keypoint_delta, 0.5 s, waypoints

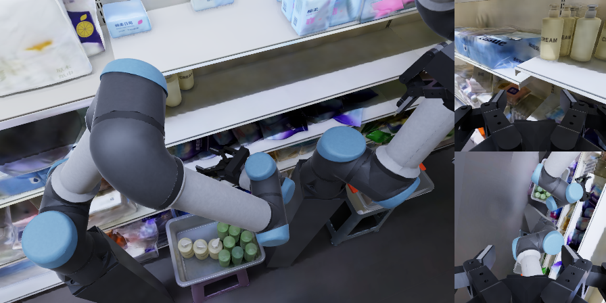R 270 337 236, -1 99 10, -58 -9 81, 85. L -69 878 502, -80 29 52, 54 0 84, 70. Camera 939, 0 85 52, 100 0 0

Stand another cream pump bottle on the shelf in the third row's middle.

R500500500500500500500500500 L531657381551498530514498549
